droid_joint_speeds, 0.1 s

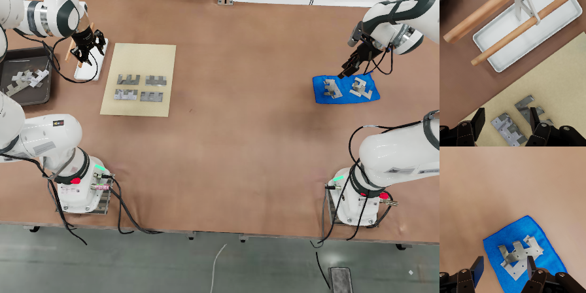R joints -1 -1 -2 -144 28 137 -88, 450 -497 140, -2 31 -95, 88 -44 -16, 62. L joints 15 -5 -16 -146 2 142 -55, 450 529 153, 0 3 -100, 81 -59 -1, 63. Camera -285 1 1067, 37 0 -93, 4 -100 2

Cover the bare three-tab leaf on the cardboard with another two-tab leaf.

[-0.09, -0.01, -0.07, -0.05, -0.32, 0.09, 0.08, 0.30, 0.02, -0.12, 0.22, 0.03, 0.05, -0.16, 0.56, 0.30]
